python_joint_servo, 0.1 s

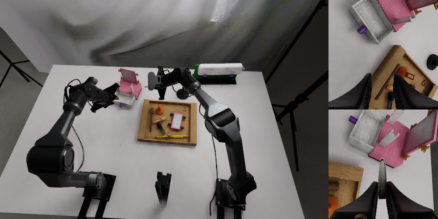R joints 31 128 -117 28 48 -84, 461 80 175, 28 59 -76, 91 8 40, 10. L joints 8 85 -63 -20 49 -31, 345 250 213, 45 -25 -86, 54 -69 48, 25. Camera -119 -6 930, 51 2 -86, 5 -100 0
right.servo_j([0.539, 2.239, -2.035, 0.485, 0.834, -1.460])
right.gripper.move(0.010)
left.servo_j([0.132, 1.478, -1.100, -0.353, 0.852, -0.536])
left.gripper.move(0.025)

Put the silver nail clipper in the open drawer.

right.servo_j([0.535, 2.239, -2.039, 0.472, 0.821, -1.455])
right.gripper.move(0.000)
left.servo_j([0.115, 1.586, -1.208, -0.472, 0.904, -0.663])
left.gripper.move(0.024)
